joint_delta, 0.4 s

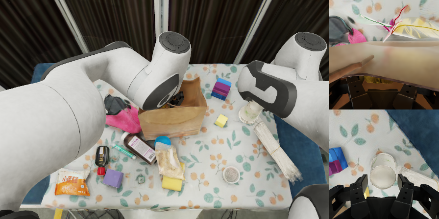R joints 3 17 -11 -122 5 139 -19, 564 -329 120, -1 0 -100, -60 -80 0, 54. L joints -10 16 -17 -118 14 127 -88, 512 23 154, -4 14 -99, 14 -98 -14, 64. Camera 200 -25 860, 40 4 -92, 6 -100 -2

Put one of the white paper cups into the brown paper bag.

R500500500500500500500501 L505418494529432426549499
